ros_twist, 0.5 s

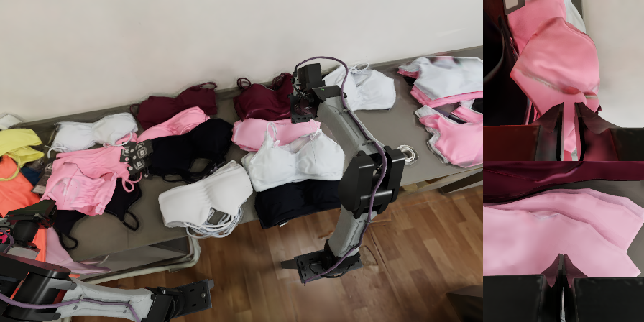R 479 -267 131, 52 -5 -85, -11 -99 0, 0. L 384 584 91, 97 -14 -22, 19 -20 96, 9. Camera 51 31 802, 42 -10 -90, -22 -97 0

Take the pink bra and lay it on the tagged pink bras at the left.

right_twist: {linear: {x: 0.000, y: 0.000, z: 0.000}, angular: {x: 0.00, y: 0.00, z: 0.00}}
right_gripper: {position: 0.000}
left_twist: {linear: {x: 0.000, y: -0.005, z: 0.059}, angular: {x: 0.19, y: -0.01, z: 0.00}}
left_gripper: {position: 0.000}
